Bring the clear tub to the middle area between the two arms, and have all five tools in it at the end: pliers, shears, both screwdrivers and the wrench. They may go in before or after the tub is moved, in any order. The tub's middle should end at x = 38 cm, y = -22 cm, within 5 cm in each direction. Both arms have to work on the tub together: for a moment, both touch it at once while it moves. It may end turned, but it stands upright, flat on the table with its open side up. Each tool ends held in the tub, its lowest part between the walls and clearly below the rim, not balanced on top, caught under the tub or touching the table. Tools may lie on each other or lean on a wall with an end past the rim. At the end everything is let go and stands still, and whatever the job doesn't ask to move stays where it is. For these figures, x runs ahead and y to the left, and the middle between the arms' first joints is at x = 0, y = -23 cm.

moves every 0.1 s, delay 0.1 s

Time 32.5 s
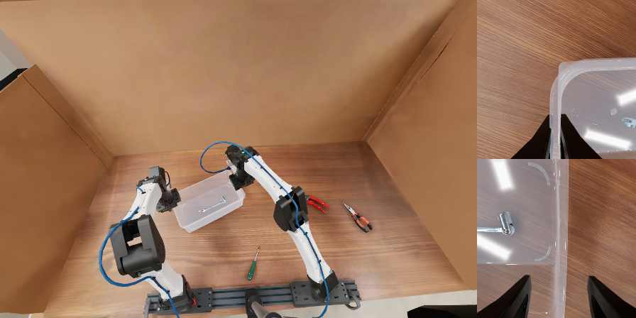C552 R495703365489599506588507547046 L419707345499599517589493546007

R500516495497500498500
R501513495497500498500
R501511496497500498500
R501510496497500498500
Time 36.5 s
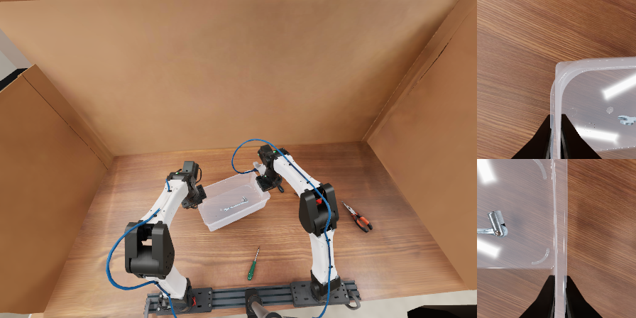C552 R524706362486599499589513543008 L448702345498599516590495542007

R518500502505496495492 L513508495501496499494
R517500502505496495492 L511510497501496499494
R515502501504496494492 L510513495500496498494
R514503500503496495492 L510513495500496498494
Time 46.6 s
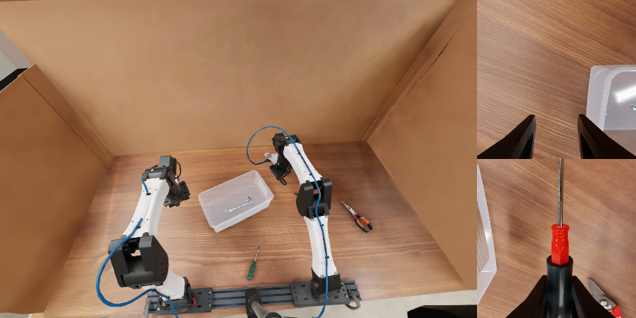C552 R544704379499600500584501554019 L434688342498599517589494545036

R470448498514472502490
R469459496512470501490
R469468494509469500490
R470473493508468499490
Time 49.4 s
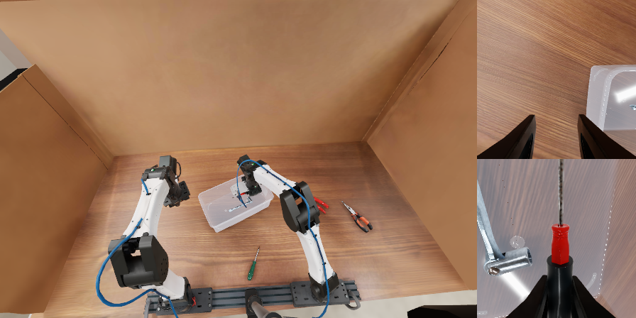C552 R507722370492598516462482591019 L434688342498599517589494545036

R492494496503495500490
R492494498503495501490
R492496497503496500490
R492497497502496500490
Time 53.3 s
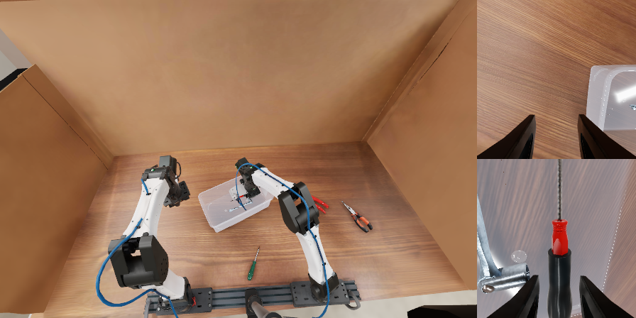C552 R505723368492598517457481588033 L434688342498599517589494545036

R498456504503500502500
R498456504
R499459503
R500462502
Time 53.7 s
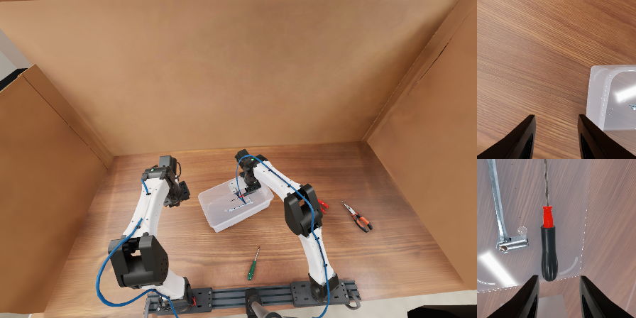C552 R505708369491598519458479588033 L434688342498599517589494545036

R502462502500501500500
R509464501500504500540
R515469502499506501540
R527481499497510501522
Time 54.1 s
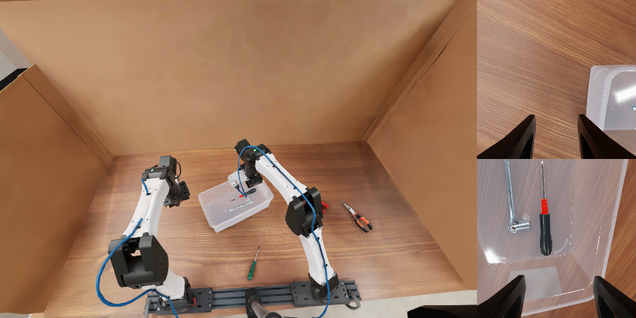C552 R506693367491598518458479588064 L434688342498599517589494545036

R536485500497513502505
R543492498496516502500
R544498493494516502500
R543508488492516501500
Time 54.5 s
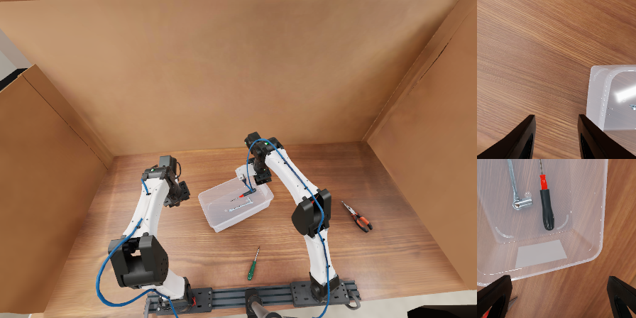C552 R516685368492598520469478592077 L434688342498599517589494545036

R543513488490516501500
R543516487490516502500
R543516488491516502500
R541517487492516502500
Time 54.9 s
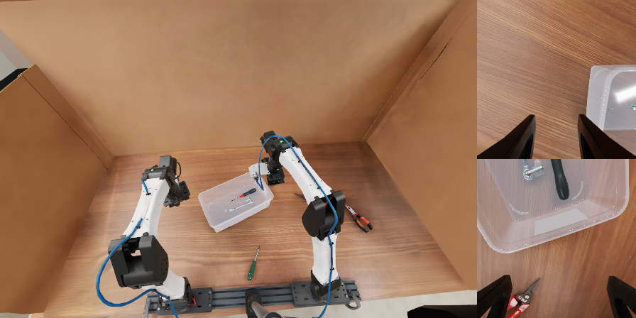C552 R531685366495599515484484597077 L434688342498599517589494545036

R540518489493516502500
R539522489493516502500
R539524489492516502500
R538528488492515502500
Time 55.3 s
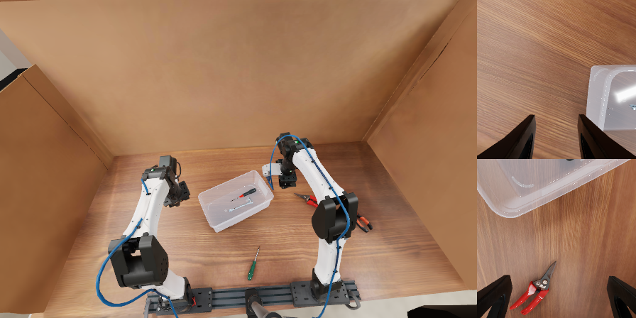C552 R545688364497599512499488599077 L434688342498599517589494545036

R536530489493515502500
R535531488493514502500
R535531487493514502500
R535531487493514502500
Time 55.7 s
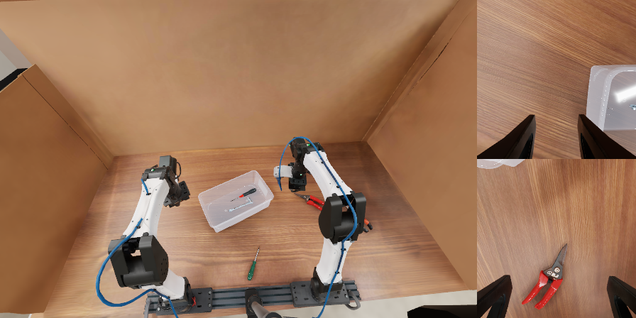C552 R557694363499600508514492599077 L434688342498599517589494545036

R535531487493514502500
R535532486494514502500
R534532486494514502500
R523526487494510502500
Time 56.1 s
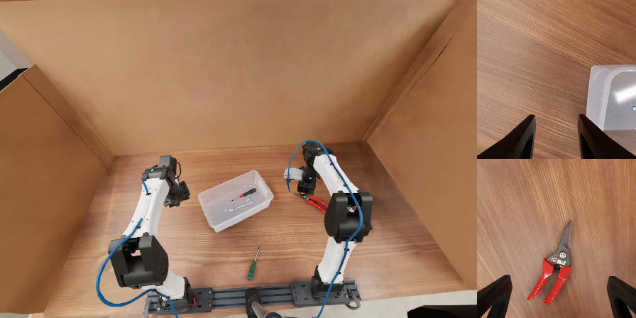C552 R569701361500600506527495596077 L434688342498599517589494545036

R519523489494509502500
R518524489494509502500
R519527488494509501500
R517528488493508501500
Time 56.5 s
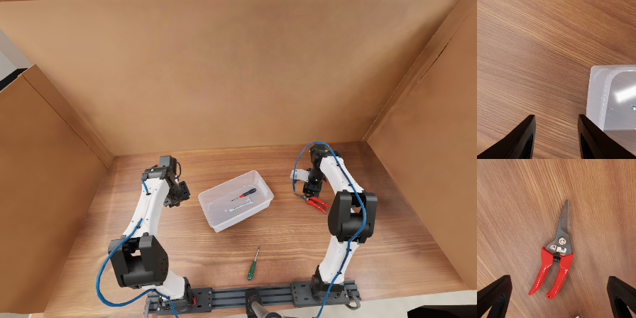C552 R576704360500600505535495593077 L434688342498599517589494545036

R513527488493507502500
R512526489493506501500
R511528488492506501500
R510528488492505501500
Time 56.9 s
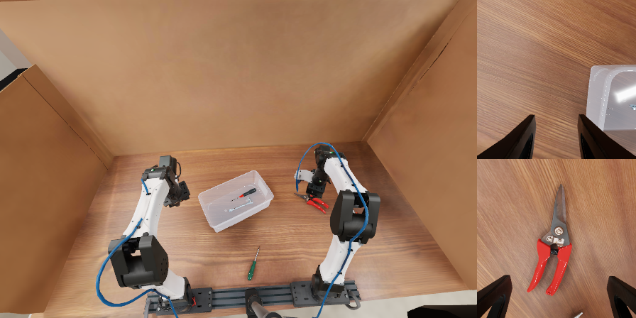C552 R580705360500600505540495591077 L434688342498599517589494545036

R510529488492505501500
R511530487492506502500
R510530487492505502500
R507529487491504502500
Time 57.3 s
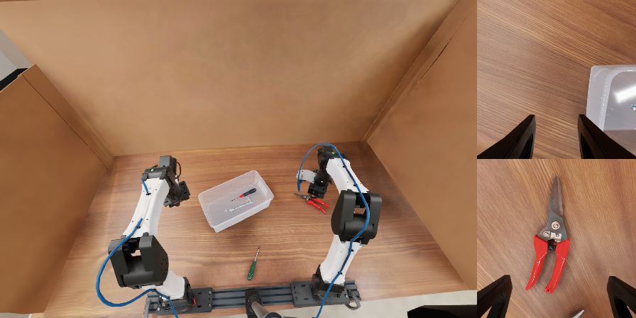C552 R582706360501600506543494590077 L434688342498599517589494545036

R504528488491503502500
R502527489492503501500
R502526489492503501500
R502525489492503501500
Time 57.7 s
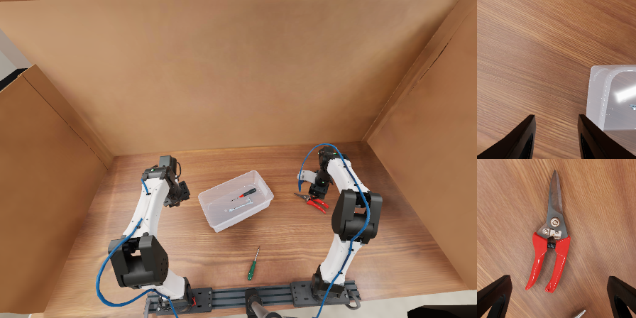C552 R583706360501600505544495590077 L434688342498599517589494545036

R502525489492502502500
R502521491493502502500
R502512494496501501500
R501504498
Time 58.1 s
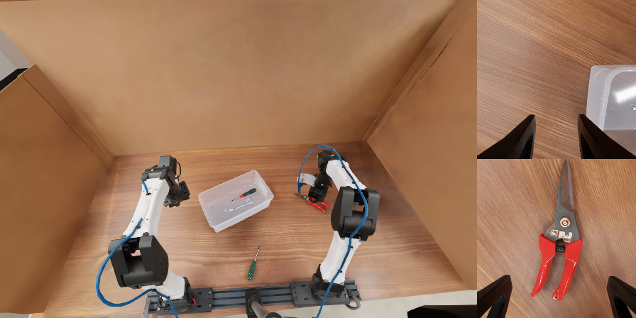C552 R584712357499600499545501589077 L434688342498599517589494545036

hold
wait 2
R500512500500502500500
R501521499500504500500
R500520496499504500500
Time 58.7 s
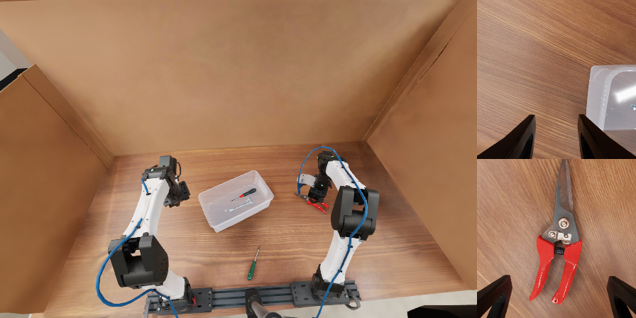C552 R584714358500600500546501589077 L434688342498599517589494545036

R500519496498504500500
R500515498499504500500
R500516499499503500500
R500514497499503500500
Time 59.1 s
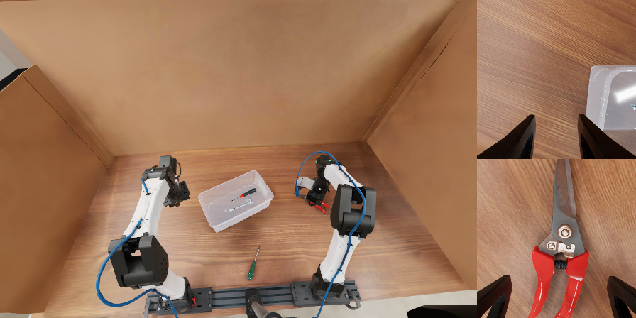C552 R584721357500600499550501587077 L434688342498599517589494545036

R500511498
R500508499
R500508501
R501509501
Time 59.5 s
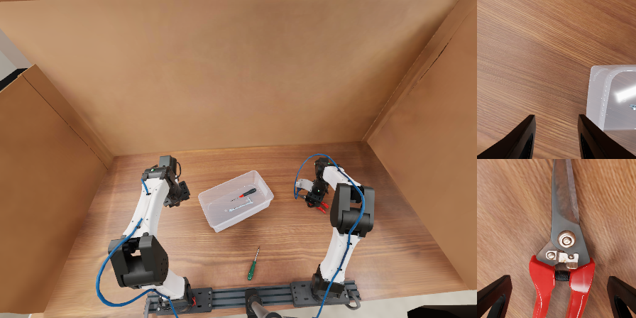C552 R584724357500600499552501586077 L434688342498599517589494545036

R501510501
R500507500
R500504499
hold
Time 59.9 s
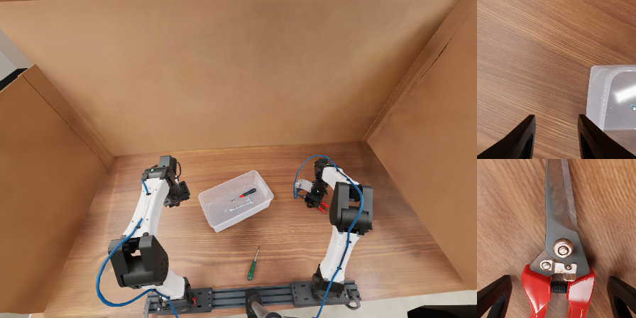C552 R584727358500600499552501586077 L434688342498599517589494545036

hold
hold
R500501500500500500460
R500501500500500500460
R500501500500500500460
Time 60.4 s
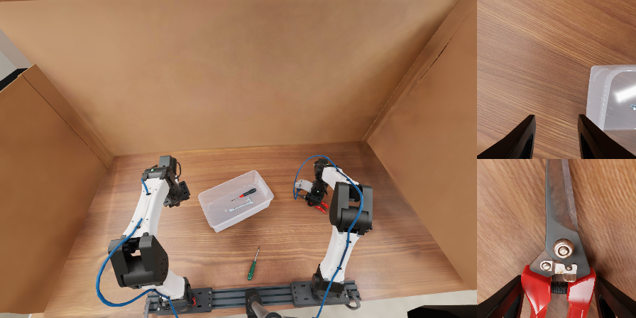C552 R584727358500600499552501586053 L434688342498599517589494545036

R500500500500500500460
R500500500500500500460
R500501500500500500460
R500489500
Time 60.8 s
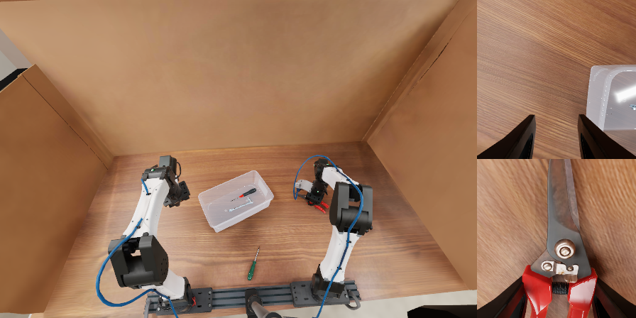C552 R584727358500600499552501586049 L434688342498599517589494545036

R500477499
R499463502
R498450508503499500490
R493440518508497499490
R487437520510495498490
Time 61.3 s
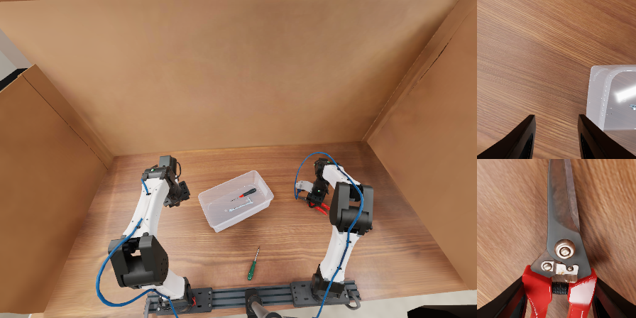C552 R583722353498599490552510585049 L434688342498599517589494545036

R481437518511494498490
R475438517511492498490
R473439515510492499490
R473440514509492499490
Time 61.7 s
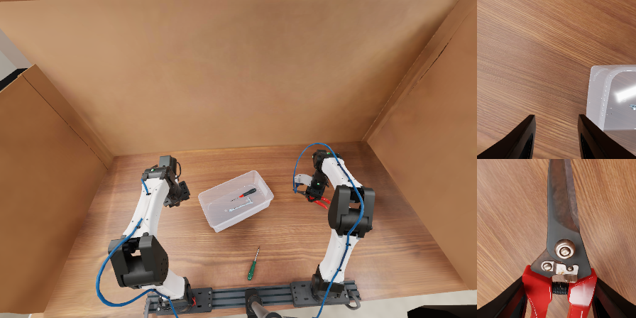C552 R578709355499600491547509588049 L434688342498599517589494545036

R470443513510491500490
R467446512510491500490
R461455510509489500490
R457463510509488500490
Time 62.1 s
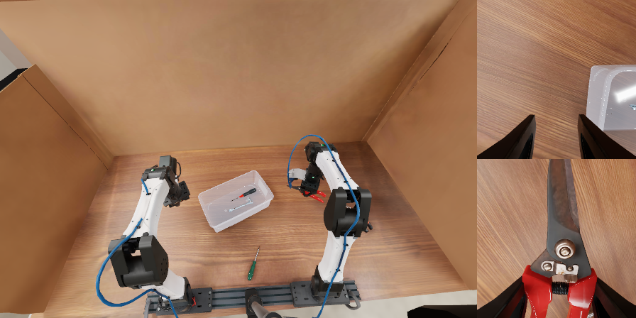C552 R570699356500600491539508592049 L434688342498599517589494545036

R454471508509487500490
R453475506508487501490
R454477505507487501490
R454478506507487501490
